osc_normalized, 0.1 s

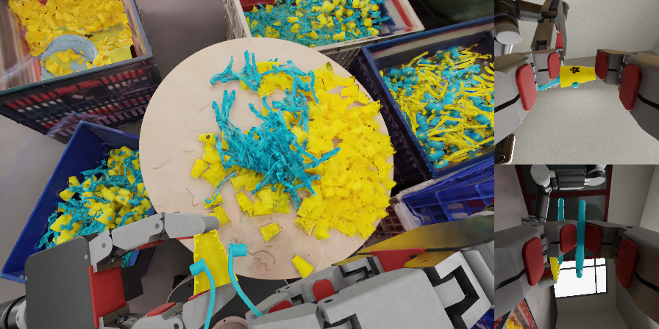R 312 -10 460, -23 97 12, 13 -9 99, 11. L 369 21 396, 21 -89 41, 97 23 0, 51. Camera 393 9 668, 27 -10 -96, -7 -99 9

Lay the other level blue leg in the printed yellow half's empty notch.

[-0.002, -0.004, -0.005, 0.000, 0.000, 0.000, 0.80, 0.000, 0.000, 0.000, 0.000, 0.000, 0.000, 0.04]
